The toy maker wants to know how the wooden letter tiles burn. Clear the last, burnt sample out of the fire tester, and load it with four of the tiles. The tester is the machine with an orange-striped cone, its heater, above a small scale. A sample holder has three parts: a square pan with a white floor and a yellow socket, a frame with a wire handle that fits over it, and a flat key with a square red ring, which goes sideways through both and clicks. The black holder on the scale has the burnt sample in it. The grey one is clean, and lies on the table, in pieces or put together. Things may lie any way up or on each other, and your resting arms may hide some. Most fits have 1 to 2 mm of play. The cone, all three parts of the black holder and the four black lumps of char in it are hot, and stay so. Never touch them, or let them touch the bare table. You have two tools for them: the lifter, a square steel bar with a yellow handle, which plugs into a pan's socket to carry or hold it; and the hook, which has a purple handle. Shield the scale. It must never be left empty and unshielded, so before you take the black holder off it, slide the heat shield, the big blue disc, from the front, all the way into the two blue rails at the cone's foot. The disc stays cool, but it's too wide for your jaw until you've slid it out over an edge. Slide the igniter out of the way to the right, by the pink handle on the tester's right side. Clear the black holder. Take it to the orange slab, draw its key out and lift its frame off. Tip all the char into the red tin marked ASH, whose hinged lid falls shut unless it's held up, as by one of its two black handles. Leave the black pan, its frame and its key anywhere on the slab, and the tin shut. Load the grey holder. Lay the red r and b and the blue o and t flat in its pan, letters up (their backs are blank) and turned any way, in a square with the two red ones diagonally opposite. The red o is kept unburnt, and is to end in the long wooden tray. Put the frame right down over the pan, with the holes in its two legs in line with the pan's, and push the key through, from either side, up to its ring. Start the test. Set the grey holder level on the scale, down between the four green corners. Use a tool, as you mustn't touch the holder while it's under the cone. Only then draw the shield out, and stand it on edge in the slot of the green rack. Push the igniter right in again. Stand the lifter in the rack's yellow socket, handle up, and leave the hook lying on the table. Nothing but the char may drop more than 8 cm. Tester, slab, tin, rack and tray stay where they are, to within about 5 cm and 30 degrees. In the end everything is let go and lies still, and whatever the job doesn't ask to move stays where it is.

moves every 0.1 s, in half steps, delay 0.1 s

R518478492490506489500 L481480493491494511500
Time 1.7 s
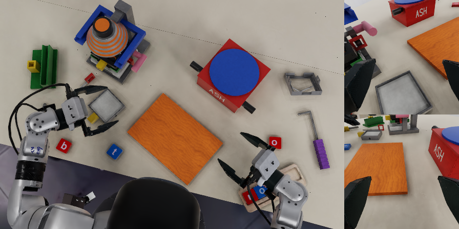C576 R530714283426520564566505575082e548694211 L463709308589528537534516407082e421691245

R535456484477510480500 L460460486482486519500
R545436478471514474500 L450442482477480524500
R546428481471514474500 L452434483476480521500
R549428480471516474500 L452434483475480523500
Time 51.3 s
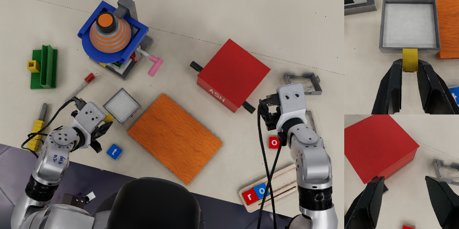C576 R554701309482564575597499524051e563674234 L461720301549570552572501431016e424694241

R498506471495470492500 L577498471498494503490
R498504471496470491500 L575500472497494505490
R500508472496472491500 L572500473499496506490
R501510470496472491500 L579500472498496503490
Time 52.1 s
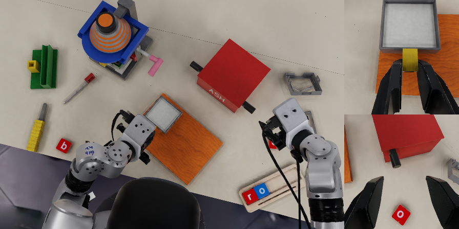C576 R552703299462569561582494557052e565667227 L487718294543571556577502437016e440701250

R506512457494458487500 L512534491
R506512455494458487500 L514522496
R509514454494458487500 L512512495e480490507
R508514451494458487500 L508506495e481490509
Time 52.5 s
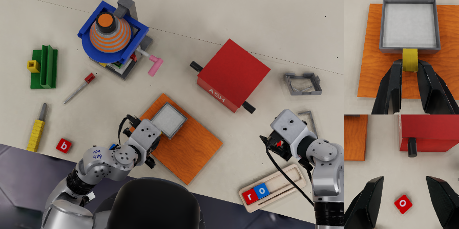C576 R552705291452573549564491576052e566664225 L489723293544572555577502436016e438701249

R509512454495458485500 L510502494
R508512451492458486500 L517500491
R508510451492458486500 L510500494499502497517
R511512451492460486500 L509500493499502497517
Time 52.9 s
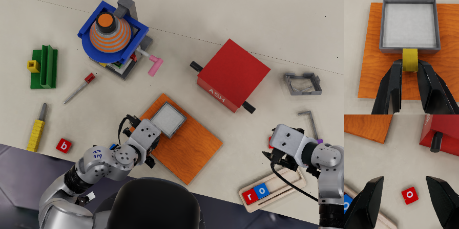C576 R552707283446578533541490591052e566664224 L489724293543571555577502436017e435699251

R510510452494460487500 L508500495500502500512
R511512451492458486500 L504500498
R511512451492458486500 Le490494508
R511512451492458486500 Le488492509
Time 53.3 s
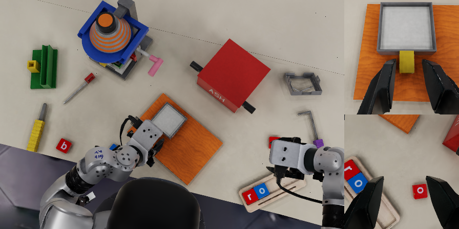C576 R553708275446583516515491598052e566663224 L490723292544571555577502436031e436699251

R508510451493460489500
R508512451493460489500
R508512451491460488500e499478502
R509512450491458488500e501474503
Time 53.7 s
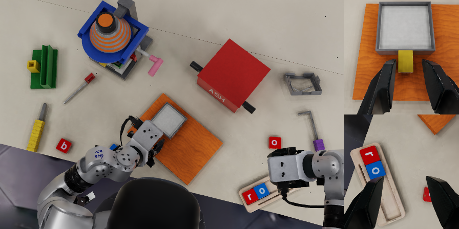C576 R553710267450587500488493599052e566663224 L490723292544571554576502436031e435699252

R508514447491458488500
R503518448491462492500
R505510464492474493500
R502516478494486494500
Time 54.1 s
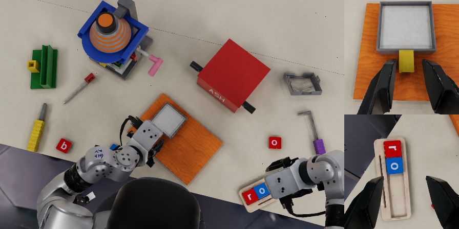C576 R554712260458589486464498593052e566660224 L490724292544571554577502436031e434699252

R502524485495496497500
R500528488497498498500
R500524488e500494504
R502522489497498498500e500490507
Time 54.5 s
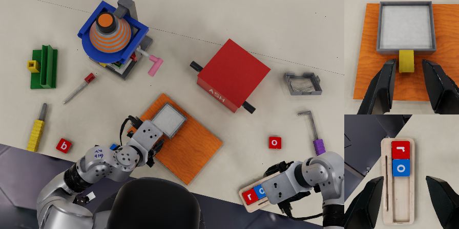C576 R554715258460590482459500591052e566661224 L490724292544571554577502436031e434698252

R503522488
R502524485493500500500
R501522487
R503514490
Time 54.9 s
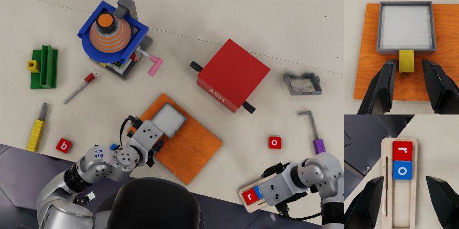C576 R554718257461590480456501590052e566660226 L490724292544571554577502436031e434698252

R504508493
R503506495
R503506495
R503504495
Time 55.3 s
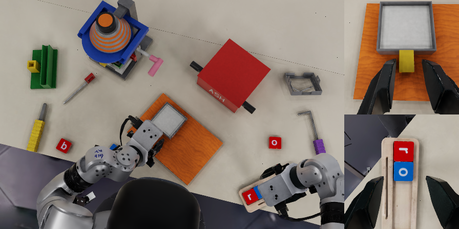C576 R554719257461590480456501590052e566661226 L490724292544571554577502436031e434698252

R504504493
R503504495
R504502498
hold
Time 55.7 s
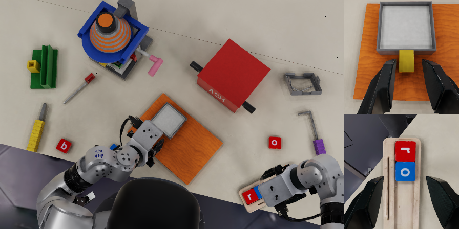C576 R554719256461590479457502590052e566661226 L490724292544571554577502436031e434698252

hold
hold
hold
R496510500 L494480494
R495522501 L488462488
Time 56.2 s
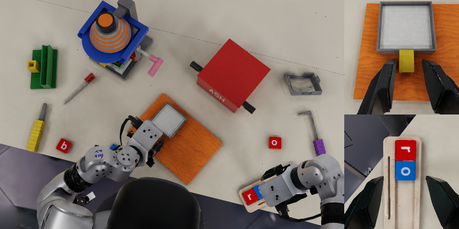C576 R554719256461590480457502590052e566662226 L489723292544572555577502436031e434698252

R496532500499500497500 L487448483499502497500
R498532499 L487448483e480480526
R501522498 L492464486e472474528
R499522502499502497500 L499484490
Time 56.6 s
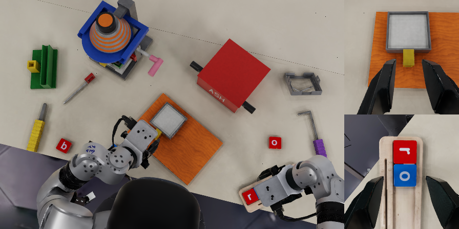C576 R553724256461590479457502590052e566664226 L487715291543571555577503436031e434698254

R499526502 L505496491495500497500
R500520500
R503510499
R503506499
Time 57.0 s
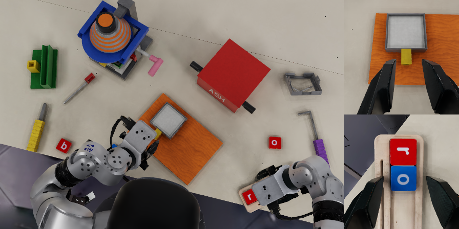C576 R552727256461590480458502591052e565666227 L487714290545571554576501436031e431695256

R501504498499502497465
R500504500499502497465e501492503
R499504497498500499478
R502506497498500499489
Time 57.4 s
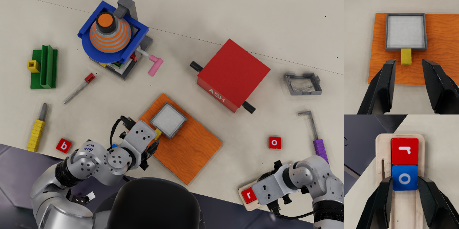C576 R552727257461590481458501591030e565666227 L487714290545571554577501436031e431695256

R503506495498502499489
R501506494497502498489
R501498494
R501490494
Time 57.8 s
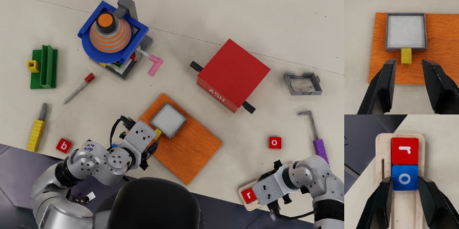C576 R552727257461590481457501590030e566665227 L487714290544572554577501436031e431695256

R503486495 Le489490507
R499482497 Le488488509
R498482499
R499480502 L505498499
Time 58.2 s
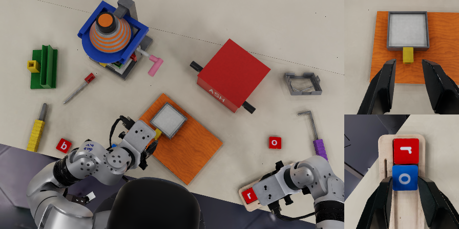C576 R553725256462590480459503591030e566664227 L487714290544572554577501436031e430694257

R500484504
R500488504
R500492504
R500494504
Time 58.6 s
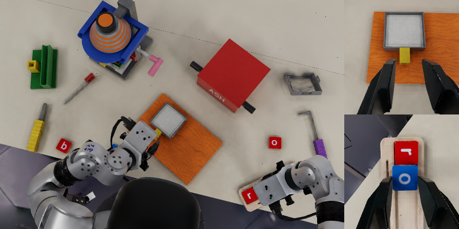C576 R553723256461590479459503591030e566662226 L487714289545572553576500435031e430694257

R500496504
R502496504
R501496503
hold
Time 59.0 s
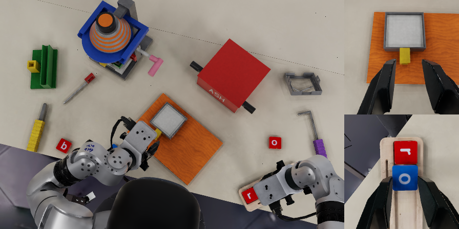C576 R553723256462590480459503591030e566662226 L487714289545572553576500435031e430694257

hold
hold
hold
R485496514500510500490 L470498496497496501521
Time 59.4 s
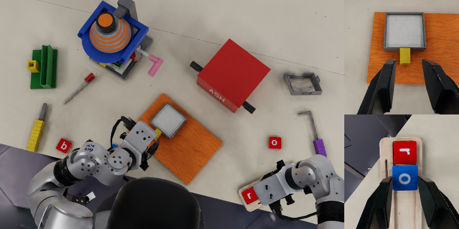C576 R553723257462590480459503591030e566662226 L487714289545572553576500436031e429694256

R468494527500520500490 L440498492496494502521
R455492536500526500490 L421494488495490501511
R469496526500520500490 L454492491497496498500
R467496525500520500490 L453490493497496498500
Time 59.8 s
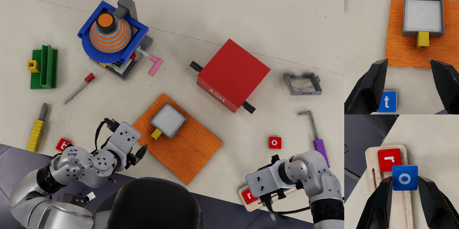C576 R548722261461590484468503595030e566662227 L476714288540574554580502440051e422690251

R461496531502524501490 L440492492496494500500e454456456
R450492538502528501490 L417494491495490504500e447444441
R464496525501520503490 L451488501500492500500
R464496525499520502490 L451486504501492498500
